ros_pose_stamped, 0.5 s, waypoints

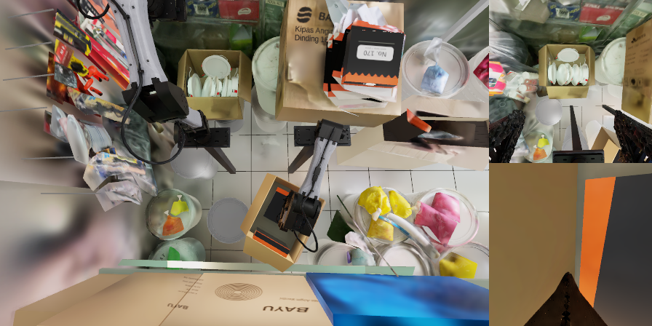R -211 -170 -377, 44 -23 -87, -77 41 -49, 0. L 277 268 310, 46 -3 -89, -3 -100 1, 94. Camera -259 4 850, 18 7 -98, 1 -100 -7
right_pose: {position: {x: -0.2111, y: -0.1701, z: -0.3767}, orientation: {x: -0.497, y: 0.829, z: -0.218, w: 0.134}}
right_gripper: {position: 0.0000}
left_pose: {position: {x: 0.2769, y: 0.2677, z: 0.3097}, orientation: {x: 0.971, y: -0.013, z: 0.237, w: 0.010}}
left_gripper: {position: 0.0940}

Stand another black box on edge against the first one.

right_pose: {position: {x: -0.2121, y: -0.1697, z: -0.3849}, orientation: {x: -0.497, y: 0.831, z: -0.213, w: 0.131}}
left_pose: {position: {x: 0.2768, y: 0.2677, z: 0.3098}, orientation: {x: 0.971, y: -0.013, z: 0.238, w: 0.010}}
